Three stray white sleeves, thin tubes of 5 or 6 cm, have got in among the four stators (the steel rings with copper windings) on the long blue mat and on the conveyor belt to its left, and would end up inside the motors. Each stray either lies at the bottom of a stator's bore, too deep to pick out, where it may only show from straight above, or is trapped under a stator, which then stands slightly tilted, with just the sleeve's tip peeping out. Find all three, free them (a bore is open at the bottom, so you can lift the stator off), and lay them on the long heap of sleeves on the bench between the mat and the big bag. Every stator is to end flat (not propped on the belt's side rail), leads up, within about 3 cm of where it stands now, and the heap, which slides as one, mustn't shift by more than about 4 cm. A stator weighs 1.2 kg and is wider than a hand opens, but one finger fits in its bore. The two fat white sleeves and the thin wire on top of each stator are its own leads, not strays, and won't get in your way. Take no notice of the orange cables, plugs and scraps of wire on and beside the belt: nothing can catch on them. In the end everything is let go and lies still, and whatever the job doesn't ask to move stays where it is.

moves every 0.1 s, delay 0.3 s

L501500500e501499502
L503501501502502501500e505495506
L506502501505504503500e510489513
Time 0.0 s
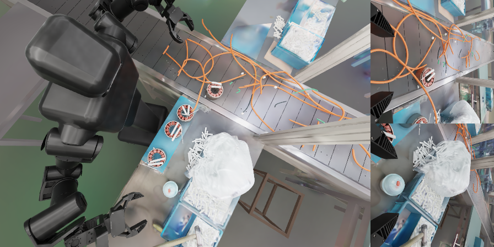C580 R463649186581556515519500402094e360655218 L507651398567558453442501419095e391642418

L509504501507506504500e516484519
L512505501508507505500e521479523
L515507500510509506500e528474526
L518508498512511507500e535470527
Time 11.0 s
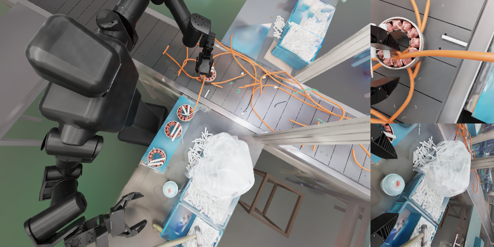C580 R463649186581556515519500402094e360655218 L529692375500600500401500515050e468609428

L501492500
L501497499
hold
hold
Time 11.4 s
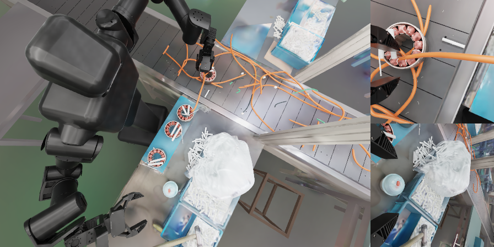C580 R463649186581556515519500402094e360655218 L529687375500600500401500515050e467608428

L505500492500503500500e508500495
L516502471501511500500e525502483
L524506445501519500500e543506468
L522510426500523500500e549512457
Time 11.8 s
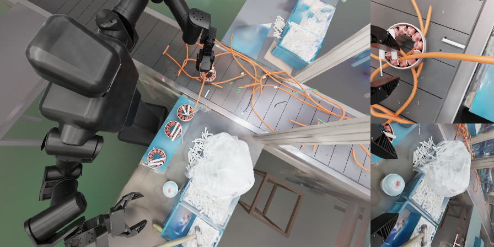C580 R463649186581556515519500402094e360655218 L530687374500600500401500517050e471609425

L514512426499522500500e542515457
L506510447499515501500e527512468
L502505478500505501500e511506486
L502501497
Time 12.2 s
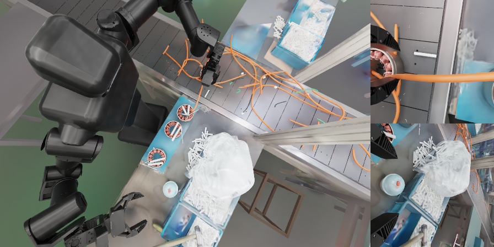C580 R463649186581556515519500402094e360655218 L538690348501600500411501545050e483611415

hold
hold
hold
L500506500500500500479
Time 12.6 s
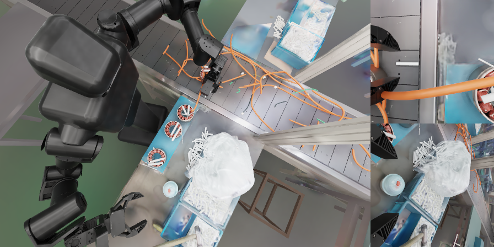C580 R463649186581556515519500402094e360655218 L538691342500600500413500549050e488613409

L500512500500500500479
L499516500500500500483
L499517501500500500493
L499517501
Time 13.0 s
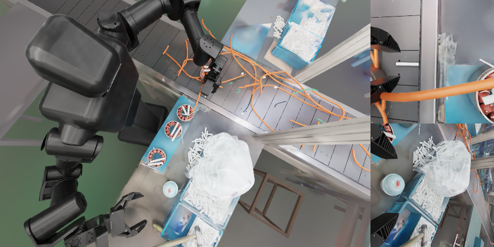C580 R463649186581556515519500402094e360655218 L539693342500600500413500549035e488614409

L499516501
L498516501
L499512500
L499511500
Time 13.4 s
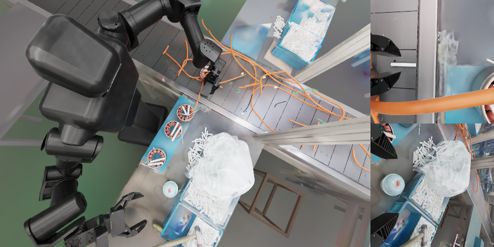C580 R463649186581556515519500402094e360655218 L539699342501600500413501549029e489616408

L499512500
L498512501
L499510501
L500509500
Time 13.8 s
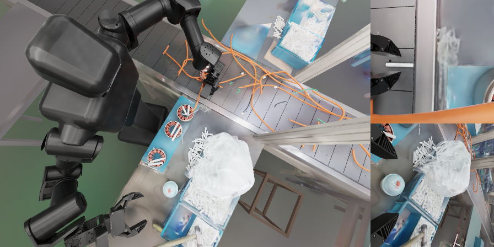C580 R463649186581556515519500402094e360655218 L539703342501600500413501549029e489618407

L499507500
L499505500
L499503500500501500472
L499503500500501500472
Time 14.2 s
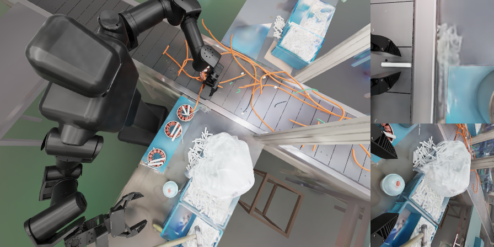C580 R463649186581556515519500402094e360655218 L539706342500600500413500549029e489619407

L499496501500500501480
L499490501500500501494
L500485500500500500494
L500484499500500499494
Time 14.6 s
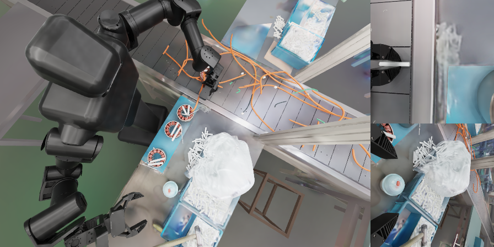C580 R463649186581556515519500402094e360655218 L538706342500600500413500549007e489619407

L500484499
L501490500
L501496500
hold
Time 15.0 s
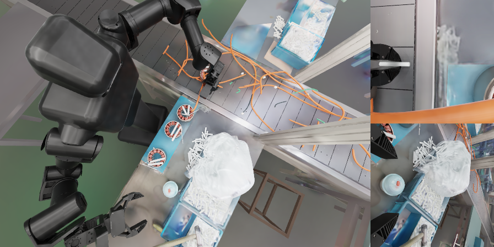C580 R463649186581556515519500402094e360655218 L538701342500600500413500549007e489617408

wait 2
L504500489500505497494e504500495
L516500460499518488494e513499481
L523498420497534478494e524497463
L516494386496548472494e529494447
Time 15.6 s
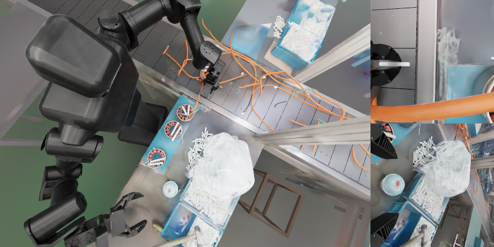C580 R463649186581556515519500402094e360655218 L539700341502600500414502551007e491616405

L495491367496557471494e529490437
L468493368497559473494e524487433
L449498388499556478494e516485438
L445504420501546484494e509486449
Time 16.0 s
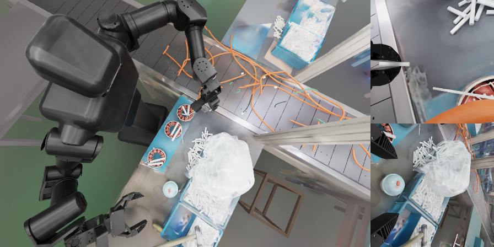C580 R463649186581556515519500402094e360655218 L546697298534592481468531590007e499614389

L463505457501529490494e504490469
L485504486501511496494e501496488
L499502499
hold
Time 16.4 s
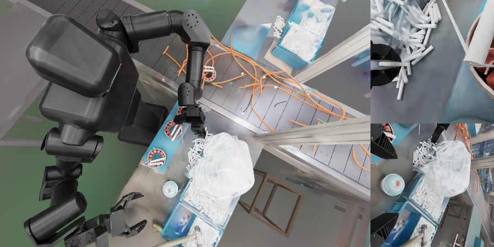C580 R463649186581556515519500402094e360655218 L526696262535582455537532587007e504610370

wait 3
L500501500500500500518
L500500500500500500518
L500498500500500500529
L500495500500500500520
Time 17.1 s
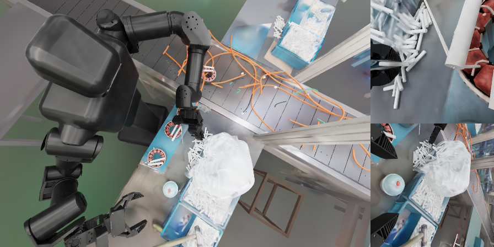C580 R463649186581556515519500402094e360655218 L526697262535582455538531587009e505609367

L500490500500500500525
L499485499500500500517
L499483499500500500511
L499488499
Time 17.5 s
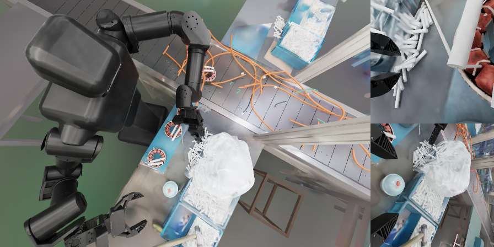C580 R463649186581556515519500402094e360655218 L526696262535582456538531587039e505608367

L500494500
hold
hold
hold
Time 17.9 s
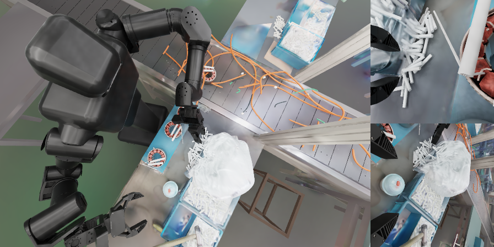C580 R463649186581556515519500402094e360655218 L526691262535582456538531587050e504606369

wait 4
L507501508501497501500e500500505
L526501531503489503500e498498517
L549501563506477505500e496496533
L564500594509468508500e491494546
L561498616509462512500e486494555
L549494630507458515500e479494561
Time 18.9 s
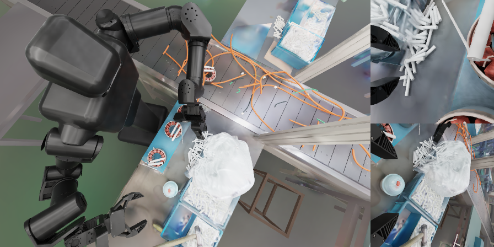C580 R463649186581556515519500402094e360655218 L535692275537586466522528594050e503605376

L530492633505457518500e472496562
L512491626503459519500e468498557
L496490610500464518500e466499551
L487490588497470516500e467500542
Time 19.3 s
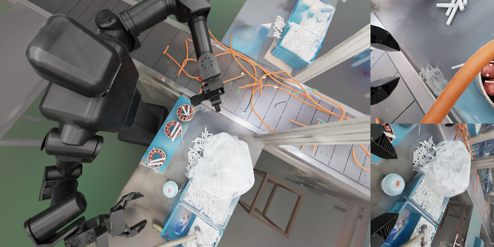C580 R463649186581556515519500402094e360655218 L553691326526596496462514591050e495604398

L485492564496477513500e473501530
L490495537498487508500e483501517
L496498515499495503500e494501506
L500500502
